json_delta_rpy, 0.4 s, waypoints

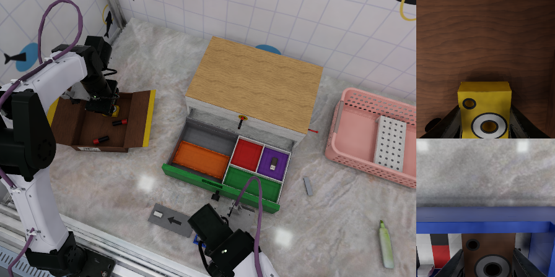R 172 -44 33, 12 -2 -99, 1 -100 2, 33. L 410 428 27, -1 7 -100, 97 25 1, 33. Camera 144 0 753, 36 14 -92, 35 -94 0

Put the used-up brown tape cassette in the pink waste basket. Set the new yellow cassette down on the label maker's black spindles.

{"right": {"position": {"x": 42.9, "y": -35.9, "z": 90.1}, "rotation": {"roll": 5.2, "pitch": -2.7, "yaw": -2.9}, "grip": 0.24}, "left": {"position": {"x": -8.1, "y": -35.7, "z": 90.0}, "rotation": {"roll": 2.6, "pitch": -8.6, "yaw": -8.7}, "grip": 0.23}}
